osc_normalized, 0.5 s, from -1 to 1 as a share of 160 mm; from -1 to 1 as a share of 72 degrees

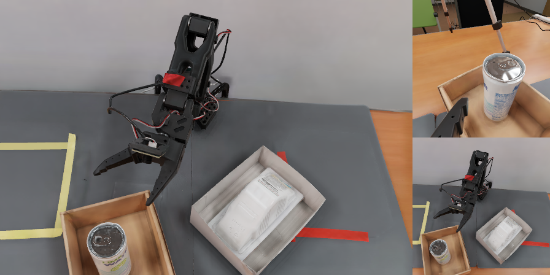R 240 -83 161, 94 -29 -18, -30 -96 -2, 78. Camera 492 -42 686, -55 9 -83, 3 100 9

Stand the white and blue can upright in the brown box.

done
